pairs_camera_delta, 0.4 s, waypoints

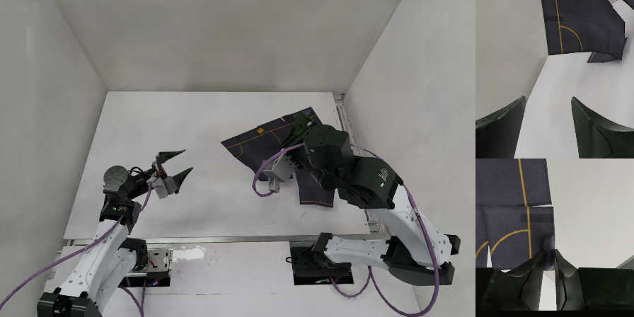R 152 -93 628, -30 -56 77, -62 -50 -60, 12. L -158 8 780, 89 -41 23, 34 90 28, 54. Camera 955, 3 -49 -87

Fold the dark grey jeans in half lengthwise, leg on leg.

R: position x=+1 y=+2 z=+0 rotation rx=-0.3 ry=-0.4 rz=+0.0 grip=-12 | L: position x=+0 y=+0 z=+0 rotation rx=-0.1 ry=+0.0 rz=+0.0 grip=+1
